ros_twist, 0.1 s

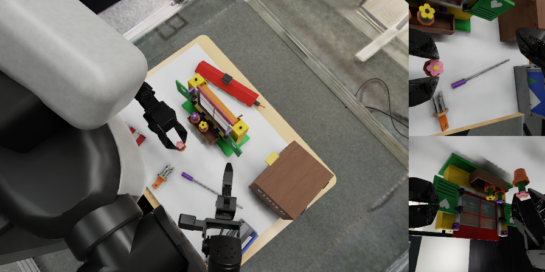R 270 -166 172, 67 66 -34, 24 24 94, 0. L 195 -2 131, 3 -58 -82, -100 -1 -3, 28. Camera 117 -236 1142, 15 19 -97, 78 -62 0

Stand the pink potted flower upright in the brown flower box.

right_twist: {linear: {x: 0.000, y: 0.000, z: 0.000}, angular: {x: 0.00, y: 0.00, z: 0.00}}
right_gripper: {position: 0.000}
left_twist: {linear: {x: 0.068, y: -0.023, z: 0.026}, angular: {x: -0.02, y: -0.04, z: 0.15}}
left_gripper: {position: 0.021}
